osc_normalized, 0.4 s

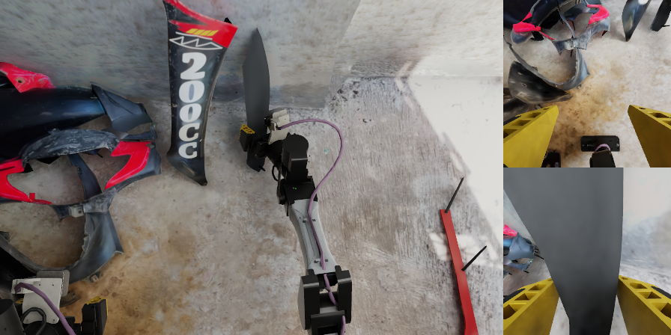R 689 -81 107, 81 49 -32, 41 -86 -29, 67. L 270 272 311, 46 -1 -89, -1 -100 0, 94. Camera 342 -23 1026, 24 -5 -97, -1 -100 5

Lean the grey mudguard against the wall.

[0.021, 0.001, -0.015, 0.008, -0.001, 0.001, 0.43, 0.000, 0.000, 0.000, 0.000, 0.000, 0.000, -1.00]
